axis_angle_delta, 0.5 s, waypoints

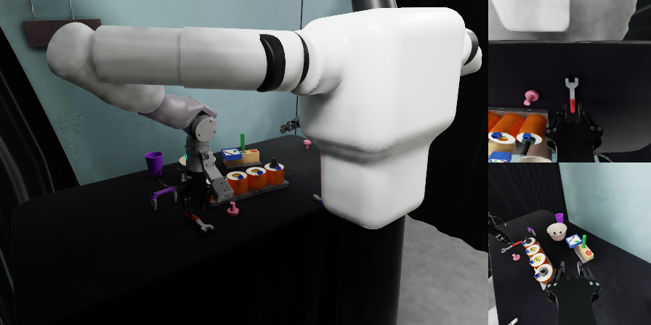R 498 -171 172, 50 73 -47, 80 -59 -5, 34. L 335 247 46, 17 2 -98, -10 99 1, 32. Camera -438 532 525, 80 -46 -39, -50 -87 -1

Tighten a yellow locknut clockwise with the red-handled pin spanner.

right position: 0.0 0.1 0.0; gripper: 3.5
left position: 0.4 0.2 -1.4; rotation: 0.10 -0.38 0.92 0.9; gripper: 3.2
